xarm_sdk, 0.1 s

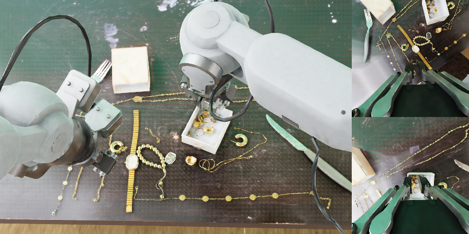R 662 -48 19, 22 -4 -98, -50 -86 -7, 20. L 546 134 55, 26 -22 -94, -64 -77 0, 9. Camera 106 69 885, 53 -6 -85, -11 -99 0
right.set_servo_cartesian([662.1, -48.2, 19.3, -175.9, -12.1, -30.8])
right.set_gripper_position(165)
left.set_servo_cartesian([545.7, 134.1, 55.2, -180.0, -19.8, -39.9])
left.set_gripper_position(74)

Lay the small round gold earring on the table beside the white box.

right.set_servo_cartesian([661.2, -46.8, 14.0, -176.0, -11.9, -30.7])
right.set_gripper_position(159)
left.set_servo_cartesian([545.7, 134.2, 55.2, -180.0, -19.9, -40.0])
left.set_gripper_position(19)
